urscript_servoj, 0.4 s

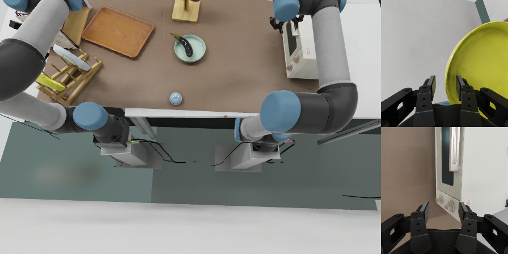R joints -182 -100 97 -88 -120 0, 421 -423 280, -2 -50 -87, -2 -87 50, 45. L joints -175 -96 114 -52 -62 -72, 183 689 263, -77 40 -50, 44 -23 -87, 32. Camera -280 4 1004, 29 0 -96, 3 -100 1
servoj([-3.1711, -1.7388, 1.6986, -1.5280, -2.0957, -0.0031]) # right
rq_move(119) # right
servoj([-3.0529, -1.6759, 1.9846, -0.9118, -1.0843, -1.2559]) # left
rq_move(159) # left

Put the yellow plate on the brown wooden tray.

rq_move(120) # right
servoj([-3.0438, -1.6793, 1.9958, -0.9206, -1.0772, -1.2515]) # left
rq_move(255) # left
